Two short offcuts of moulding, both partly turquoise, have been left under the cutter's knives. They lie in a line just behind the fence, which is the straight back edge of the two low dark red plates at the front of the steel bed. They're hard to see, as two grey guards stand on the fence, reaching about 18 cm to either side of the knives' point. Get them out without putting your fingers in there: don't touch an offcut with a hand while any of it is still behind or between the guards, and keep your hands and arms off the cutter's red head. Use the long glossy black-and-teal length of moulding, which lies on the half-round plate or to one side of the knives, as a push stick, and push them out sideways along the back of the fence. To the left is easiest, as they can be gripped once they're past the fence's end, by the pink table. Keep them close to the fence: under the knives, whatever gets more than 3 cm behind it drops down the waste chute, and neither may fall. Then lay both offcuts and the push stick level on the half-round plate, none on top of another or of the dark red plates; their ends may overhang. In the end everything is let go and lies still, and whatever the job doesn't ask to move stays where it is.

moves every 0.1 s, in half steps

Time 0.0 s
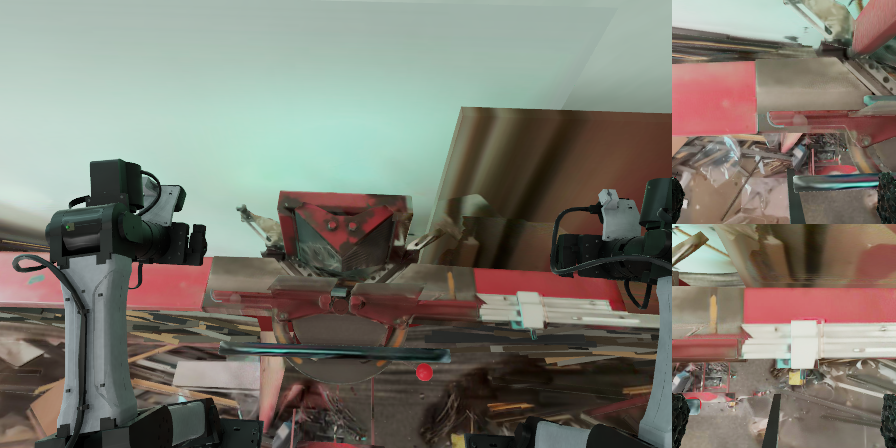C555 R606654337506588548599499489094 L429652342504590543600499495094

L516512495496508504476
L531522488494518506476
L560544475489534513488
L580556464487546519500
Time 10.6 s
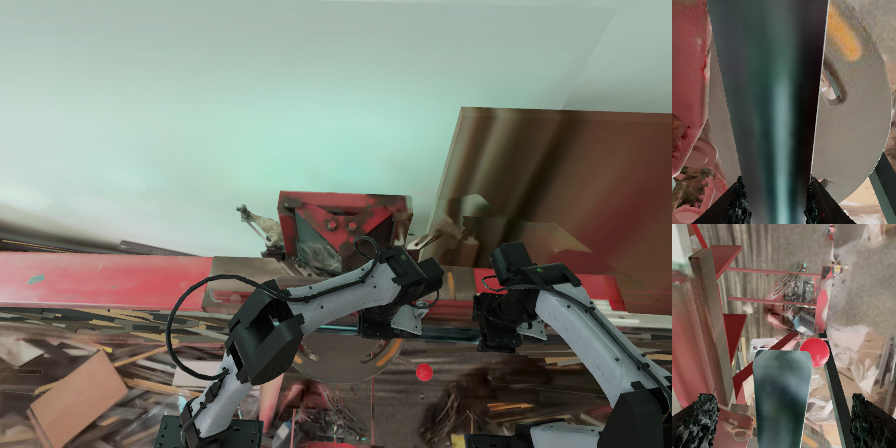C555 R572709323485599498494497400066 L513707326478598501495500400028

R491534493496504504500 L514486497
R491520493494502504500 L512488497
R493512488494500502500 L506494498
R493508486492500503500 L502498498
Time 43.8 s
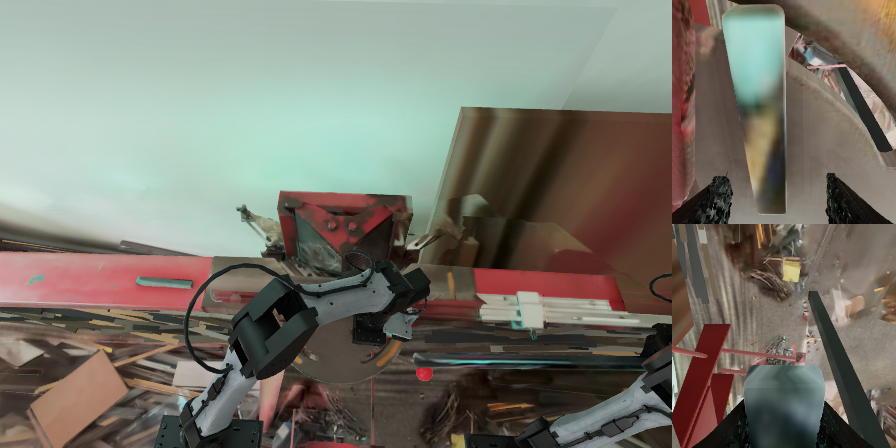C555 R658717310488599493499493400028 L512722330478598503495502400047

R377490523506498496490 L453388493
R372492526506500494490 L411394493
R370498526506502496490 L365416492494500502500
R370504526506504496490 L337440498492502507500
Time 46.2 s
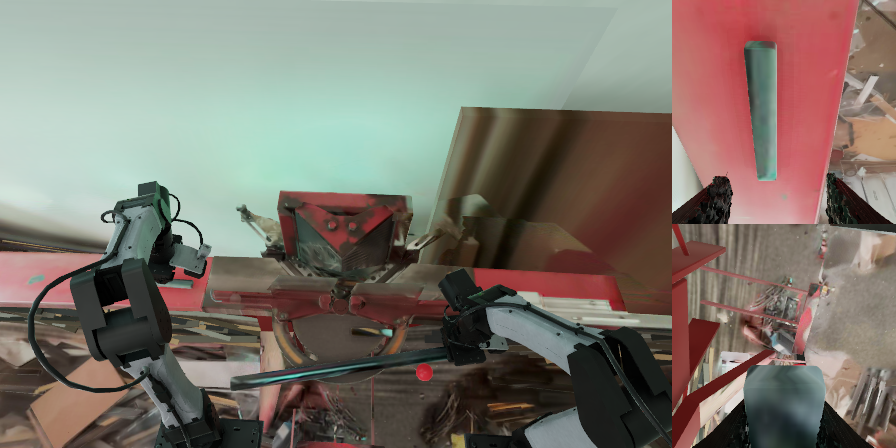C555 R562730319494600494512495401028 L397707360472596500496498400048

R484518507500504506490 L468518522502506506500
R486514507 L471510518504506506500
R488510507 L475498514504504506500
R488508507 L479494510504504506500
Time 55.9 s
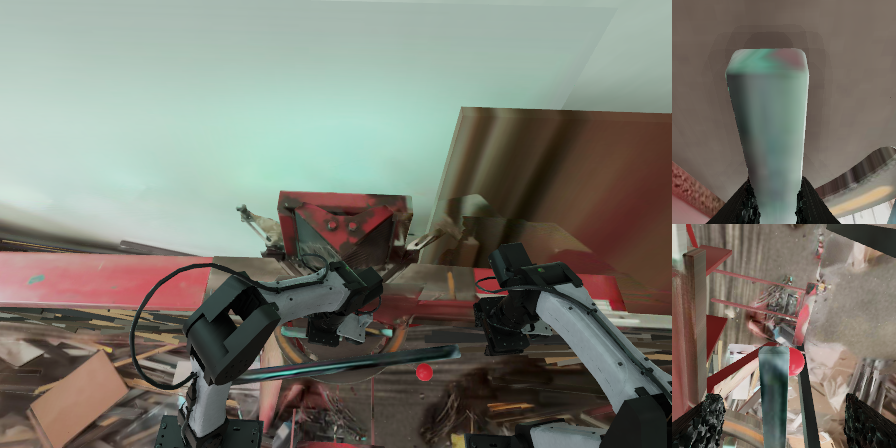C555 R574707319490599494510495401060 L485724329468595503493501400019

L509516491498496496490
L511510489
L509506489
L507506489496496498490
L507504489496496498490
L505504490496496498490
L507504489496496498490
L507504489496496498490
L507504489496496498490
L507504489496496498490
L505504490498496498490
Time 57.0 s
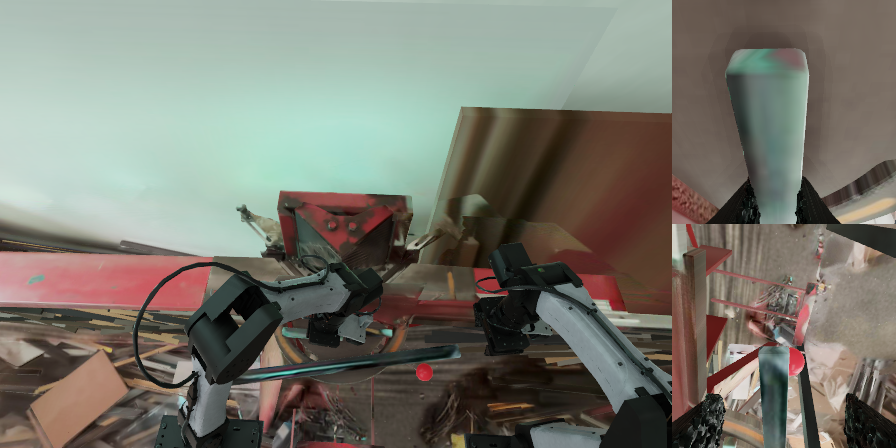C555 R574707319490599494510495401060 L485725329468595503494502400019

L505504490
L505504492
L505504492
L505504492
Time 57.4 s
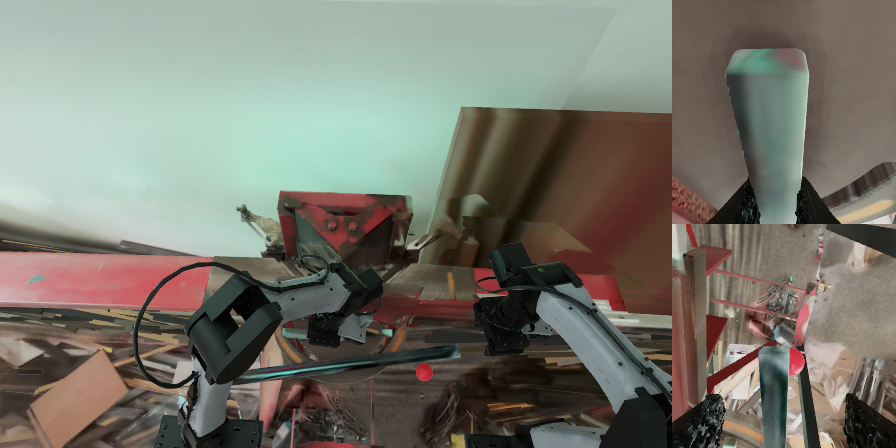C555 R574707319490599494510495401060 L486725329469595503495502400019

L505504492
L505504492
L503504492
L504504494
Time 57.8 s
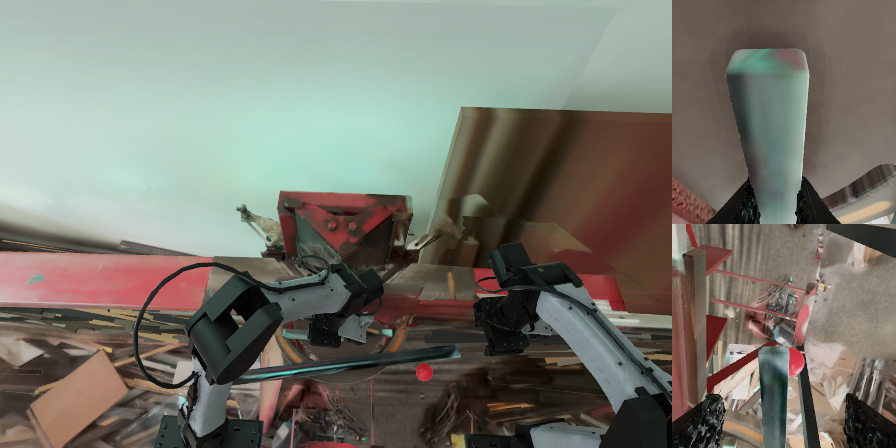C555 R574707319490599494510495401060 L486725329469595503496502400019

L502504494
L502504494
L502504494
L500504496
L500504496
L500504496
L500504496
L498502496
L498502496
L498502496
L498502498
L498502498
L498502498498500500524
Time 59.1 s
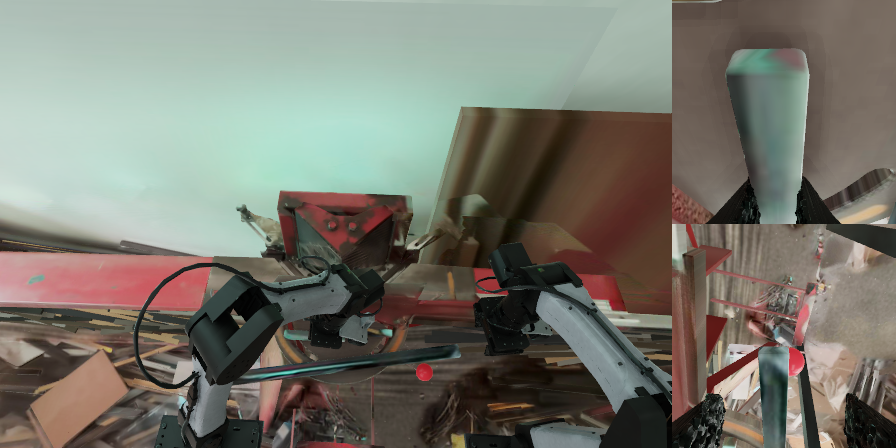C555 R574707319491599494510495401060 L487725329469595503496501400021

L496502498498500500524
L496502498498500500519
L496500498
L496500498
L496500498
L496476498
L496452498
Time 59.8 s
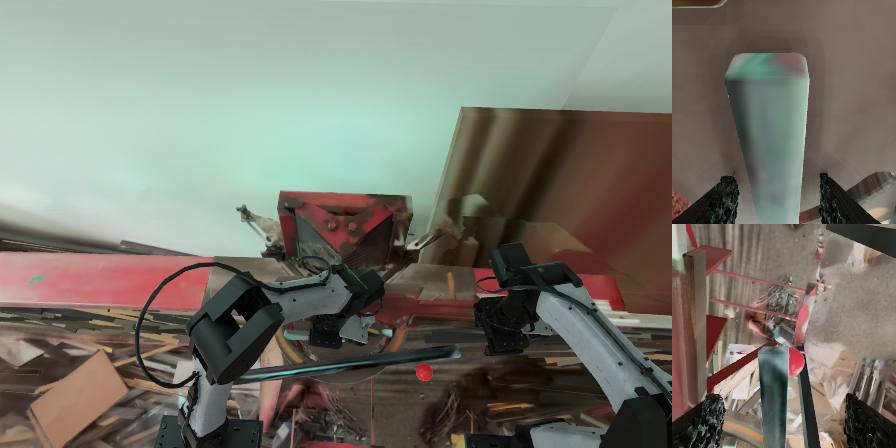C555 R574707319491599494510495401060 L487725328469595502496501400041

L490422499
L484394501
L448384508
L410382509
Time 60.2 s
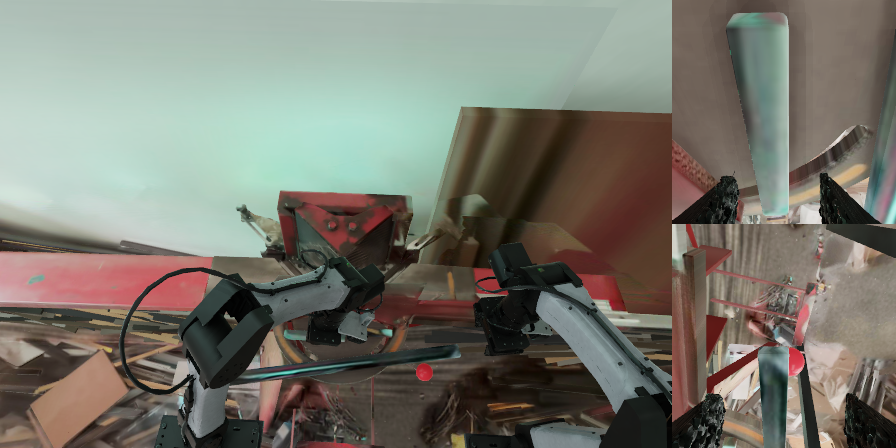C555 R574707319491599494510495401060 L485717328470595501496500400041

L366392510
L338410506
L334424502498506506500
L338430502501510508500
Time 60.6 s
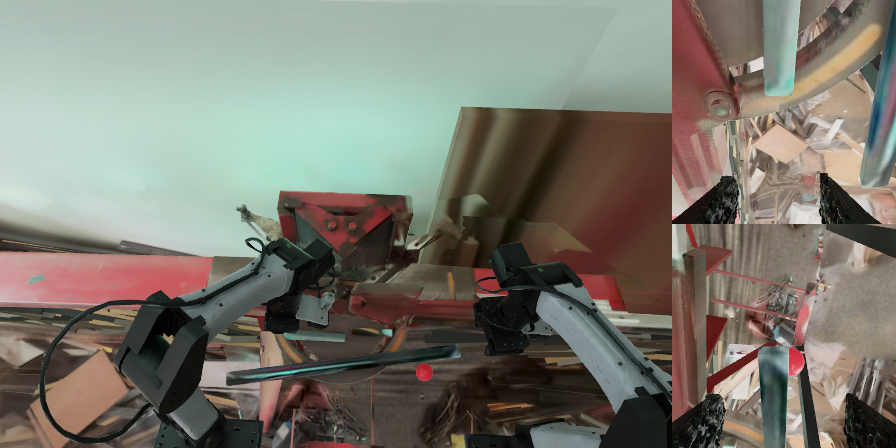C555 R574707319491599494510495401060 L463706330473596498502499400041

L366438504503514508500
L388446500503516510500
L420456498503516510500
L438464497503514510500
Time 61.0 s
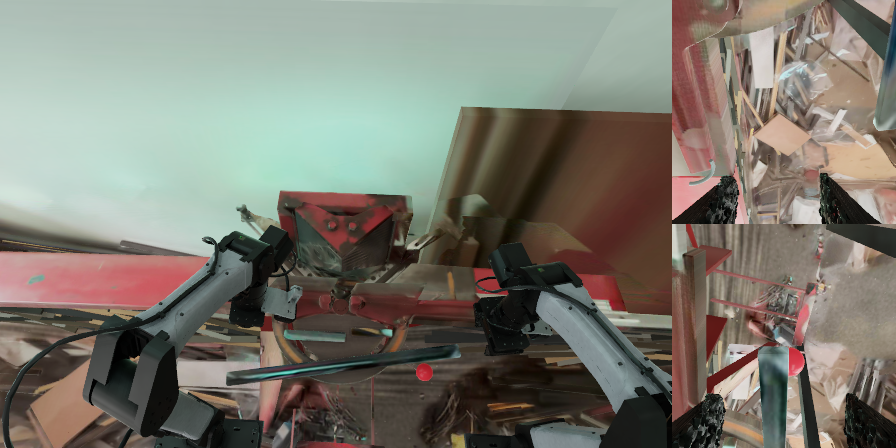C555 R574707319491599494510495401060 L449701331474596499500499400041

L456468495503512510500
L465470495505508510500
L471472494505506510500
L471472494505504508500
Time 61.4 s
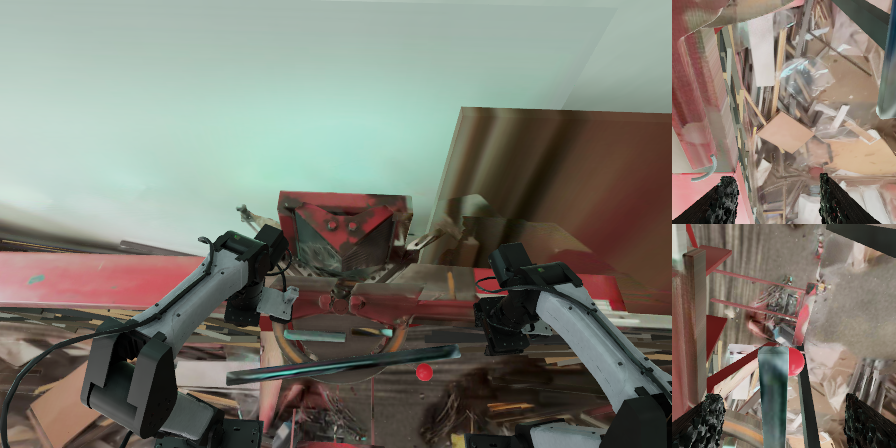C555 R574707319491599494510495401060 L448701331473596499497498400041

L471472494505504508500
L471472494505502508500
L473472494507502508500
L473472494507502508500
L473472494507502508500
L474472496507502508500
L474472496507502508500
L474472496507502508500
L473472494507502508500
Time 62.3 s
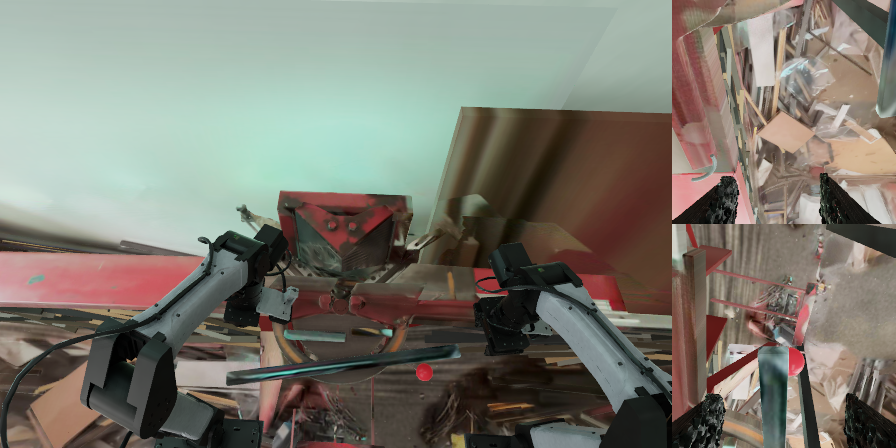C555 R574707319491599494510495401060 L447701331473596499496498400041

L474472496507502508500
L478476496505502508500
L480482496503502508500
L482484497502500506500
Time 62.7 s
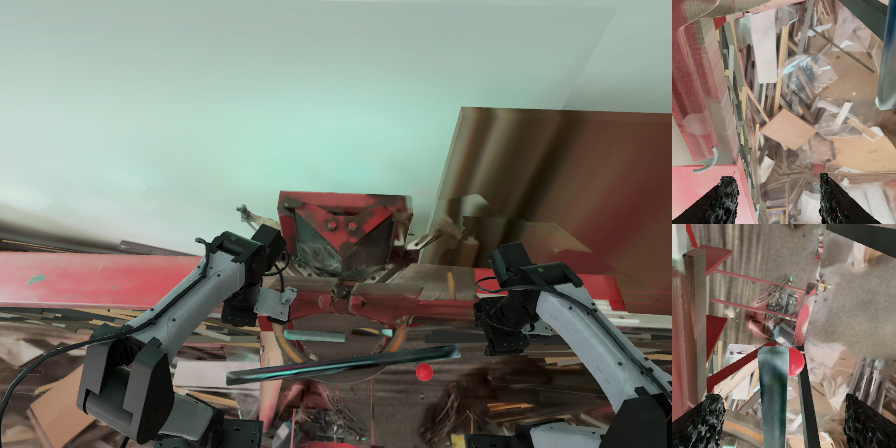C555 R574707319491599494510495401060 L447700331472596500496499400041

L482484497502500506500
L482484497502500506500
L482484497502500506500
L484484497502502506500
L484484497502502506500
L486484499
L488484501
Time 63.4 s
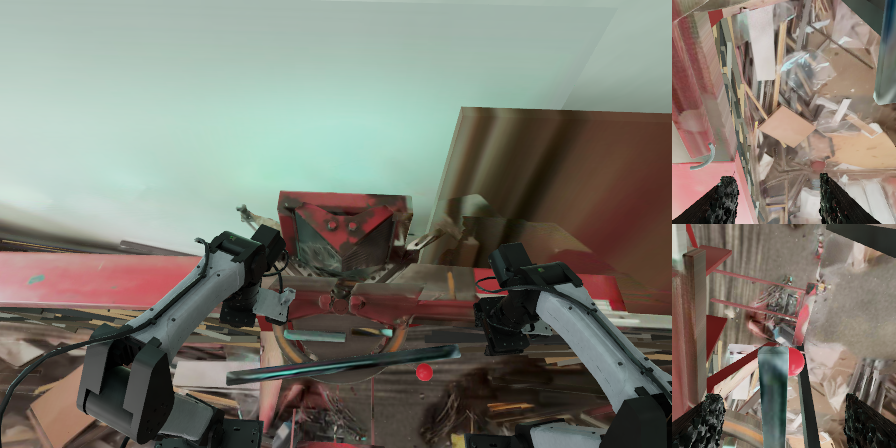C555 R574707319491599494510495401060 L446699330471596500495498400041

L488486501
L490486501
L490486501
L490486501
L490486501
L490486501
L490486501
L492488501
L494492502
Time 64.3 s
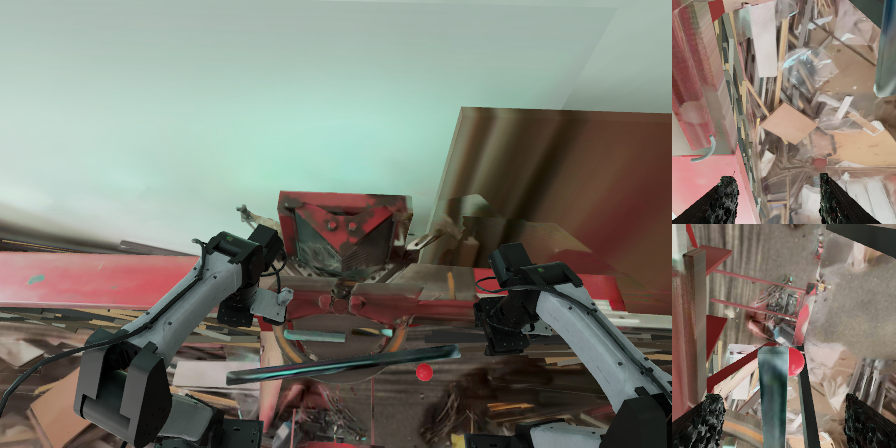C555 R574707319491599494510495401060 L445698330470595501495499400041

L498494502
L500496504
L500496504
L502496504
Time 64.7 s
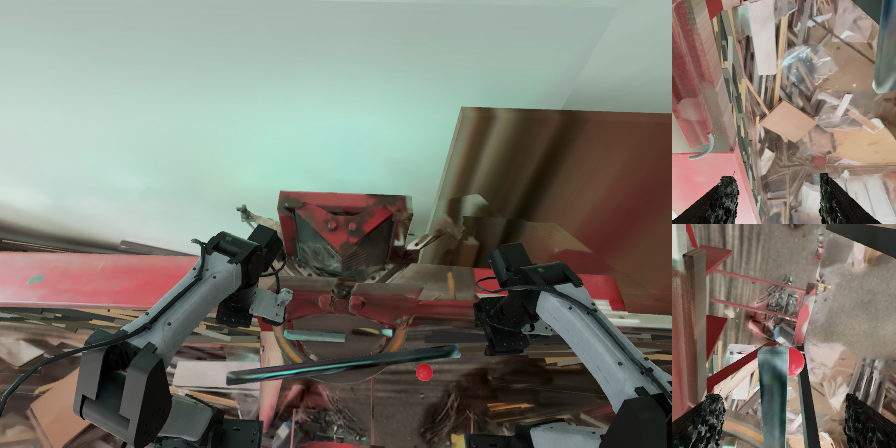C555 R574707319491599494510495401060 L444698330469595501495499400041

L502496504
L502496504
L502496506
L502496506
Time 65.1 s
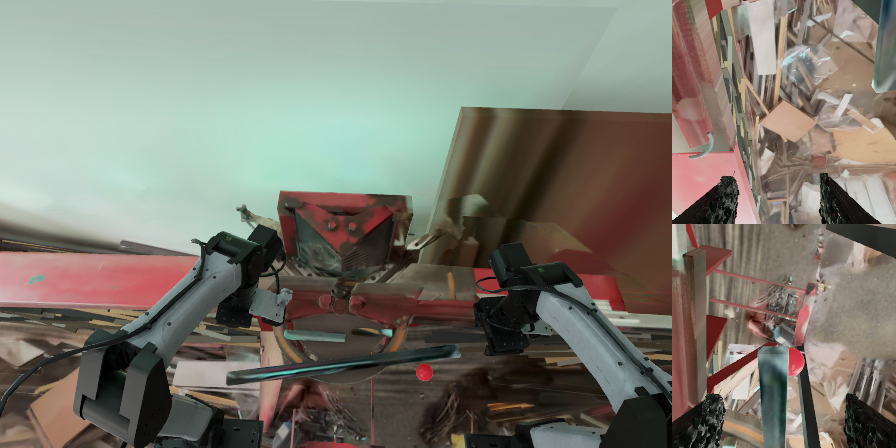C555 R574707319491599494510495401060 L444698330469595501495499400041

L502496506
L502498506
L502496506
L502498506
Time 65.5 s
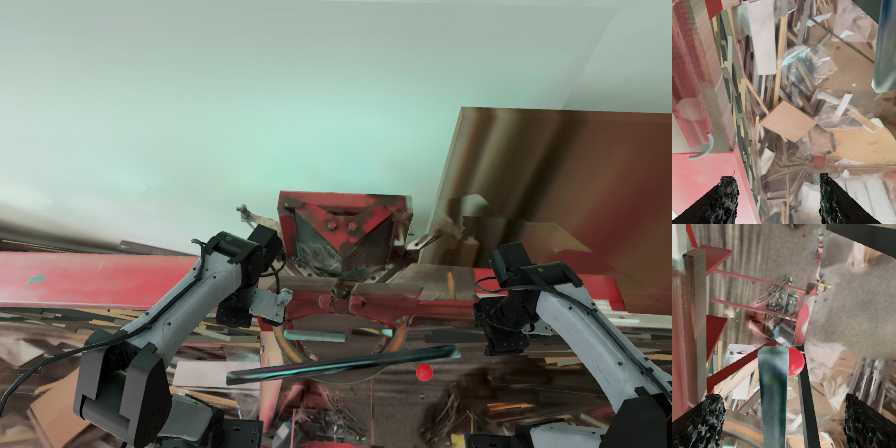C555 R574707319491599494510495401060 L444698330469595501495499400041

L502496506
L502496506
L502498506
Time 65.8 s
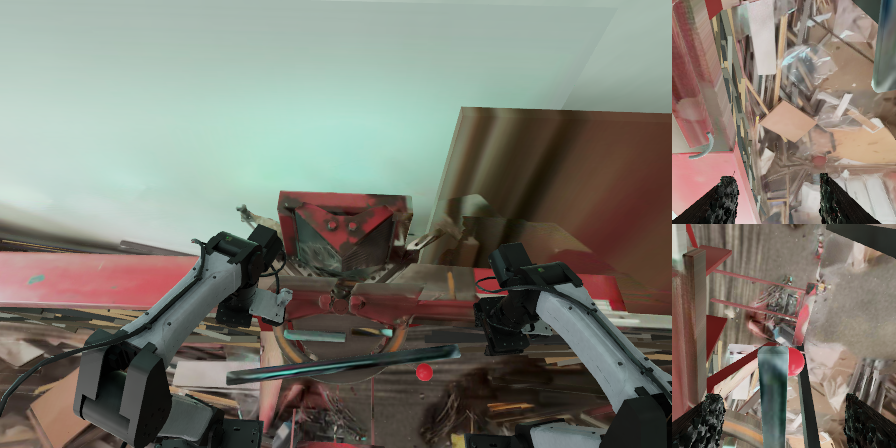C555 R574707319491599494510495401060 L444698330469595501495499400041

done
